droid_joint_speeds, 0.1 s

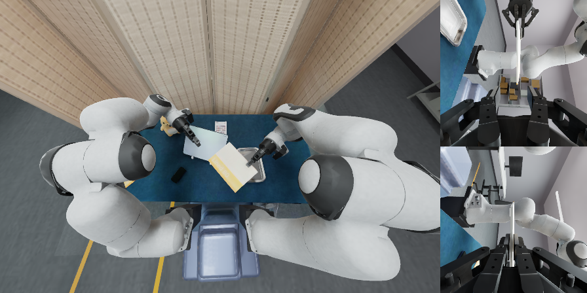R joints -9 15 -5 -129 40 61 65, 293 -150 289, -68 74 -1, -2 0 100, 5. L joints 2 27 6 -106 -45 58 15, 404 118 295, -72 -69 -11, -7 -8 99, 40. Camera 140 -15 884, 38 2 -93, 2 -100 -1

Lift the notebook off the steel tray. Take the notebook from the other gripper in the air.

[0.11, -0.03, 0.09, -0.02, 0.17, 0.02, 0.09, 1.00, -0.04, 0.11, -0.09, 0.07, -0.21, -0.01, -0.11, 0.52]
